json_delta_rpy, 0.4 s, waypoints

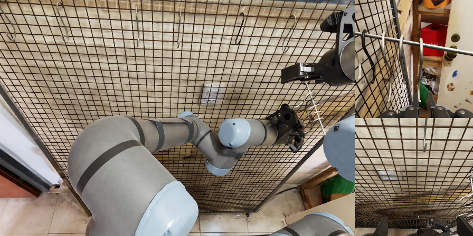R 376 -357 1542, 53 2 -85, 1 -100 -2, 87. L 351 -471 1319, 21 -90 -39, -97 -23 0, 15. Camera -7 -9 1943, 56 -8 -83, -5 -100 6

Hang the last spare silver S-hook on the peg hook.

{"left": {"position": {"x": -4.5, "y": 28.2, "z": 19.5}, "rotation": {"roll": 3.6, "pitch": 0.5, "yaw": 0.0}, "grip": 0.30}}
